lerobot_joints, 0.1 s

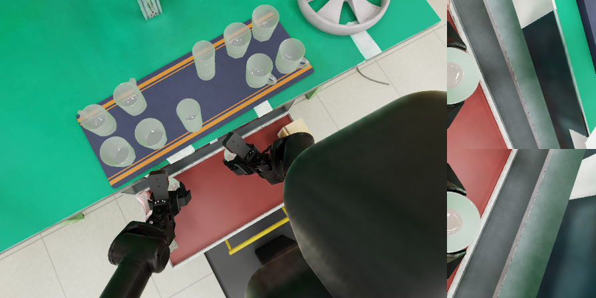R joints -10 -21 71 -78 -50 18 -35, 298 -3 -149, 52 25 -82, 43 -90 0, 60. L joints 2 49 -57 -92 52 11 23, 295 231 -140, 54 -19 -82, -33 -94 0, 61. Camera 156 105 828, 17 -9 -98, -47 -89 0
{"right_j1.pos": -10.3, "right_j2.pos": -20.8, "right_j3.pos": 71.1, "right_j4.pos": -77.6, "right_j5.pos": -49.8, "right_j6.pos": 18.3, "right_j7.pos": -34.9, "right_grip.pos": 56, "left_j1.pos": 1.7, "left_j2.pos": 49.3, "left_j3.pos": -57.2, "left_j4.pos": -91.9, "left_j5.pos": 52.2, "left_j6.pos": 11.5, "left_j7.pos": 22.8, "left_grip.pos": 57}

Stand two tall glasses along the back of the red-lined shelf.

{"right_j1.pos": -10.4, "right_j2.pos": -20.3, "right_j3.pos": 71.3, "right_j4.pos": -76.5, "right_j5.pos": -49.4, "right_j6.pos": 17.7, "right_j7.pos": -34.4, "right_grip.pos": 45, "left_j1.pos": 1.5, "left_j2.pos": 48.3, "left_j3.pos": -57.5, "left_j4.pos": -90.0, "left_j5.pos": 51.5, "left_j6.pos": 10.9, "left_j7.pos": 22.0, "left_grip.pos": 45}
